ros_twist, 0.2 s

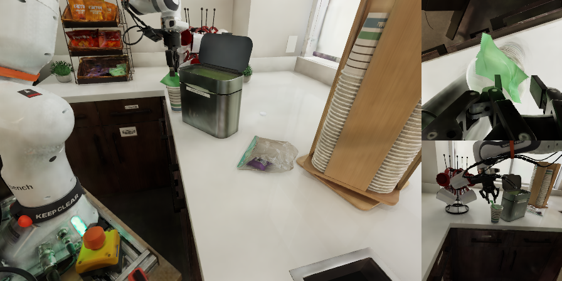R 599 173 156, -25 -21 -95, 83 47 -32, 39. Camera -64 -502 406, 69 49 -54, 58 -81 2

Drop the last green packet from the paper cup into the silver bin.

twist: {linear: {x: 0.000, y: -0.002, z: 0.001}, angular: {x: 0.00, y: 0.01, z: 0.00}}
gripper: {position: 0.000}
